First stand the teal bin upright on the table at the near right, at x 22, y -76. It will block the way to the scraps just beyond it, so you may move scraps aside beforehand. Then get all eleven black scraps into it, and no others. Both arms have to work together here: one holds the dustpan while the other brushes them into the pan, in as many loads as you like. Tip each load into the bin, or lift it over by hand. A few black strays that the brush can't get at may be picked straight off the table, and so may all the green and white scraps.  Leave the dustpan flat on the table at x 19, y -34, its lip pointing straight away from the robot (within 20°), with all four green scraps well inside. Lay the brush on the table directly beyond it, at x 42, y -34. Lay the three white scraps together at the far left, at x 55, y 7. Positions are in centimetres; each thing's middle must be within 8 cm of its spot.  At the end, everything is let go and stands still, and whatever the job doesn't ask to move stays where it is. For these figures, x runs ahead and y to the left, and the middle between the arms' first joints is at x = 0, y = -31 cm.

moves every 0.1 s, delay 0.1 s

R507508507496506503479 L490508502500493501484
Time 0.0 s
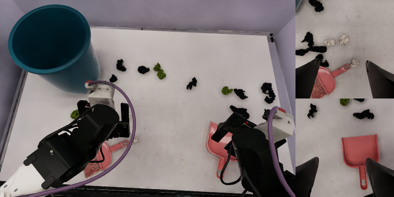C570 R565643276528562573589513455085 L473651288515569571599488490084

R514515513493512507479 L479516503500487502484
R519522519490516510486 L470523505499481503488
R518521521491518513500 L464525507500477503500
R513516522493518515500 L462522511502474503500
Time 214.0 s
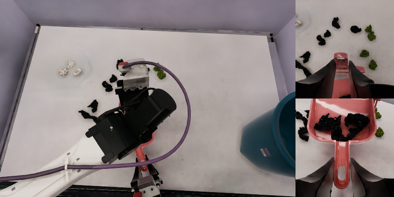C570 R495669258470503595595490531026 L489637307487544589599499515021

R502476501502505512490 L501503500
R502480500501504511490 L501503500
R502481500501504511490 L501503500
R501483500501504510490 L500503500
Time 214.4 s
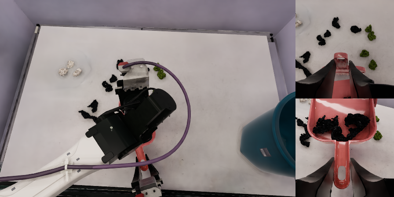C570 R496667258472501596596493528026 L489637307487544589599499515021

R500486500500503509490 L500503500
R499489500500501506490 L500503501
R497493500500500504490 L501503500
R496494499500499503490 L500503500
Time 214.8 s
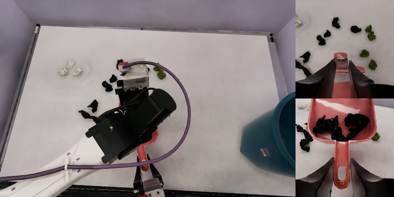C570 R496665258474499597597498526026 L489637307487544589599499515021

R496495499 L500503500
R497496499 L500503501
R497497500 L500503501
R497498500 L500503500
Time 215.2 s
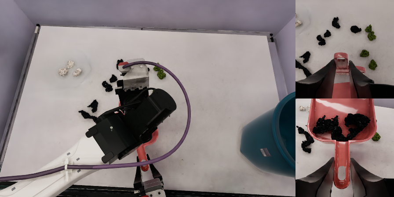C570 R496663258474498597597500526026 L489637307487544589599499515021

R497500500
R498501500
R499502500
R500502500
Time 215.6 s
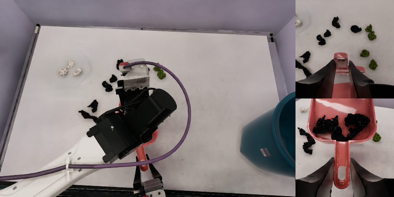C570 R496663258474498597597500526026 L489638307487545588599499515021

R500502500
hold
R500502500
R500502500
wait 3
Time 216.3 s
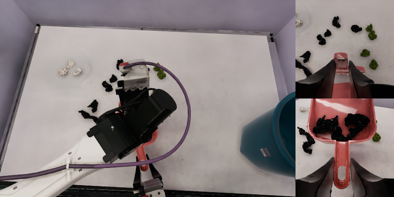C570 R496663258474498597597500526026 L489638307486545588599500515021

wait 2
L490500510500496500490
L479500519500493500490
R498503514496495498490 L470501527500489500490
R496505528492491495490 L466500531500488499490
R494507540489487494490 L468497531500488499490
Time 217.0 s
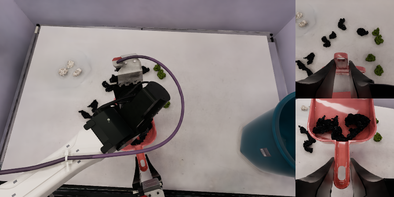C570 R495663260470500595595498530026 L481640313478546586597502524021

R494510545487485493490 L471493531501489498490
R489517541485481491490 L472491531501489497490
R485520537484479490490 L470494530500489497490
R484517536484478491490 L469495529500488498490
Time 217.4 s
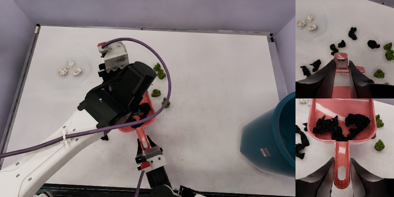C570 R496665277461515591591495540026 L472640323468546583593501536021

R484512536484479493490 L469497529499488498490
R484510535485479494490 L469497528499488498490
R484509535485479493490 L469497528499488498490
R485516530484481491490 L468496527499488498490
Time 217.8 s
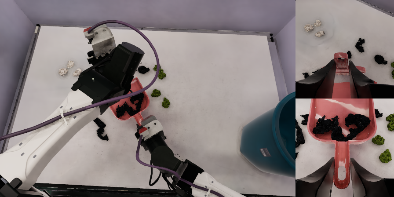C570 R494667291448530580584499555026 L462641333457547578588500548021

R487526525483483487490 L467497527499489499490
R491526512487487489490 L477497517499492499490
R495529506487491488490 L479497515499493499490
R497528503488494488490 L482496513499493499490
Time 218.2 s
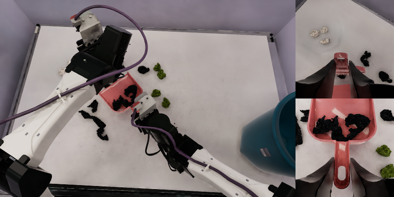C570 R491672297442546567576500565026 L453642341450548572582501557021

R497524508489497489490 L482495516500493499490
R499517510492499492490 L485496511500494499490
R503513508496500494490 L484498508500494499490
R504508506498500497490 L487496507500495499490
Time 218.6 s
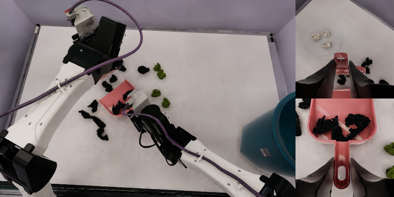C570 R489677297444558560574501568026 L450642345446548569579501561021

R503504507 L488494508500495499490
R501502509 L488494508500496500490
R501500510 L488496506500496500490
R500499510 L489497505500496500490
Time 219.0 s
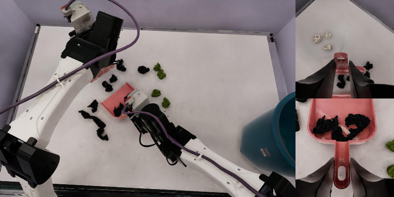C570 R490678297445560558573501568026 L447642348444549568577500563021

R499498507 L489496506500496500490
R497497505 L490495506501496500490
R497496503 L491494503500497500490
R497496503 L493494501
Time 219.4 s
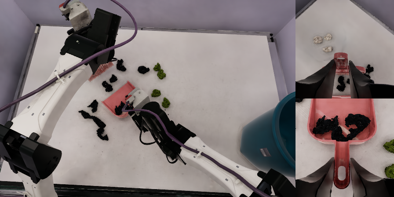C570 R490679298446560559574501568026 L446642349443549566576500565021

R498496502 L495493500
R498497501 L496494500
L496495500
L496495500
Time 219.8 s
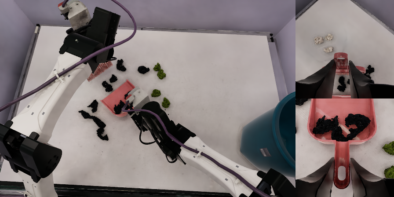C570 R490678299445559559574501568026 L445642349443549566576501565021

L496496501
L497497500
L498499500
hold
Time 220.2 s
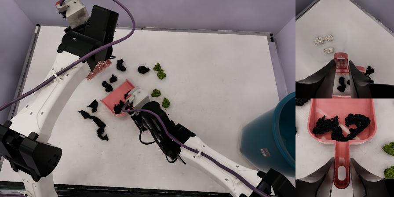C570 R490678299445558560574501568026 L445641350442549565575500566021

hold
hold
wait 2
R500503500 L500513500502499501490
R501506500 L500527501
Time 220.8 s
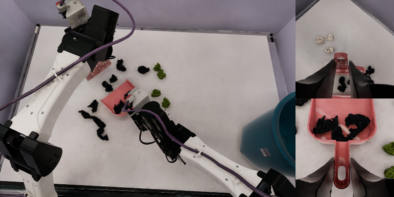C570 R490678299445558560574501568026 L444641350442549565575500566021

R501509500 L501535500
R500512499 L503529499503500500490
R501515499 L508511499507500499490
R502517498 L511501497508500498490
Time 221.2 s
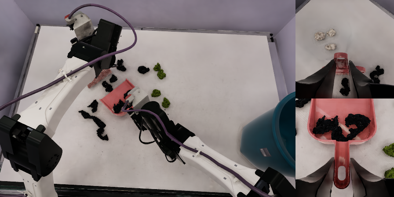C570 R489679300444557560574501568026 L443655349439549562574505568021

R504515497 L516496490506501498490
R504512496 L523494482503502497490
R505511495 L528494477501503496490
R506511494 L530496473499503496490
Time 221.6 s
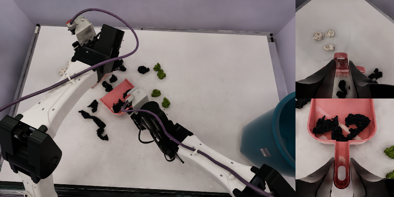C570 R488679300444557560574501568026 L446655348439546564573500569021

R506512494 L526498470497503496490
R506512494 L523498468496502496490
R506511494 L523499468495502495490
R504509496 L524499467494502495490
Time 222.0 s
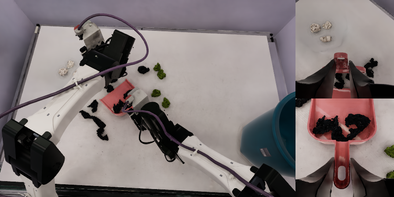C570 R489681299444558560574501568026 L452655342440548564573500569021

R502504498 L524498468493502494490
R501503499 L524497469493503493490
R501503499 L523496471493503493490
R501503499 L522495472494502493490
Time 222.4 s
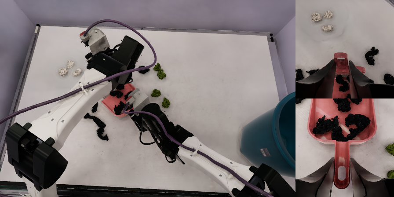C570 R490682299445558560574500568026 L457656336441552562573501569021

R501502499 L517494477495502494490
R501502499 L513495482495502495490
R501502499 L502487493498502497490
R501502499 L494477502500503499490
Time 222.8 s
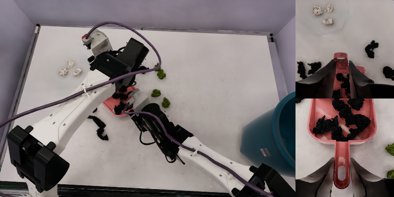C570 R490682299445558560573500568026 L460654333442554561572501569021

R501491499500501500490 L487469510502503501490
R502480498501501501490 L482462515503503503490
R501471499503501502490 L477458519504502503490
R502462500504501504490 L475457520504502504490
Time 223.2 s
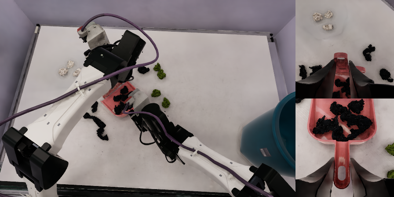C570 R490682299445558560573500568026 L456646337442552563573499568021

R500456502508501508490 L484470513502502504490
R497452506512501512490 L492484506500503504490
R494455508517501517490 L498497501498503504490
R491458512521501521490 L500503499497503503490
